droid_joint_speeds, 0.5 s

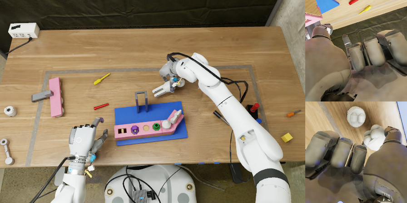R joints -9 -29 -48 -74 -51 14 58, 632 -113 64, -15 -31 -94, -94 -25 23, 46, tips -68 -137 229, -65 -196 230, -31 -146 129, -10 -149 126, 9 -156 117. L joints 77 64 36 -128 33 36 41, 438 176 109, 61 -28 -74, 79 26 55, 28, tips -51 146 218, -50 184 219, -20 149 122, 1 151 118, 20 157 110. Camera 107 0 1036, 42 -2 -91, -6 -100 0

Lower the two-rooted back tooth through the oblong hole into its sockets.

[0.06, 0.03, -0.03, -0.09, -0.10, 0.03, -0.04, 1.00, 0.000, 0.000, 0.000, 0.000, 0.000, 0.000, 0.000, 0.000, 0.000, 0.000, 0.000, 0.000, 0.000, 0.000, 0.000, -0.02, 0.16, -0.15, -0.06, -0.33, -0.17, -0.24, 0.68, 0.000, 0.000, 0.000, 0.000, 0.000, 0.000, 0.000, 0.000, 0.000, 0.000, 0.000, 0.000, 0.000, 0.000, 0.000]
